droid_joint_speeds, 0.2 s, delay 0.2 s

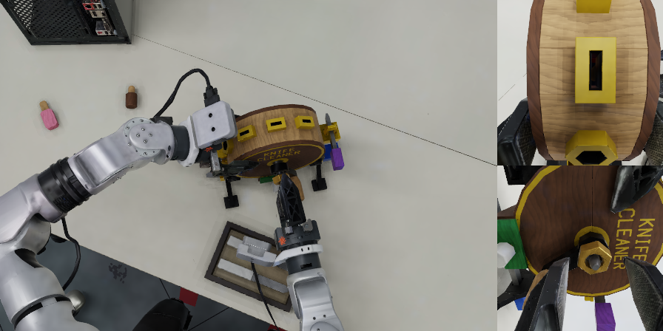R joints -37 -43 64 -23 -41 36 -9, 335 -4 133, 83 56 1, 1 -3 100, 40. L joints -66 66 -49 0 -66 33 -26, 370 70 155, 48 -72 -51, -84 -55 -1, 62. Camera 105 -38 942, 28 11 -95, 37 -93 0

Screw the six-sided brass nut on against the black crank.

[0.00, 0.00, 0.03, 0.01, -0.03, 0.01, -0.01, 1.00, 0.00, 0.00, 0.00, 0.00, 0.00, 0.00, 0.00, 0.74]
